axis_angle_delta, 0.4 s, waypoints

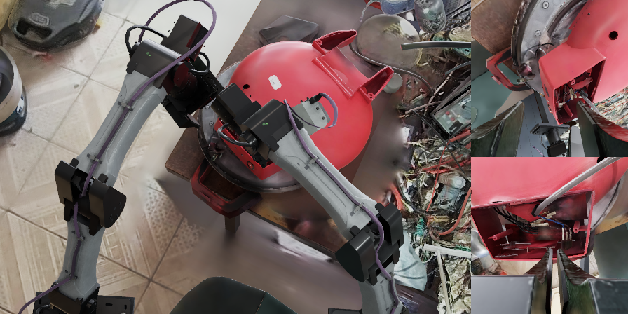R 328 -49 202, 42 -22 -88, -80 -55 -25, 6. L 391 68 206, 21 -21 -95, 60 -75 30, 61. Camera -120 -18 1306, 35 2 -94, 6 -100 0

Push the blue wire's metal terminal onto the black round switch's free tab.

right position: 0.1 -0.3 0.2; rotation: -0.57 -0.82 -0.07 1.1; gripper: 0.5
left position: -0.9 -0.2 0.0; rotation: 0.13 0.18 -0.98 4.3; gripper: 6.2
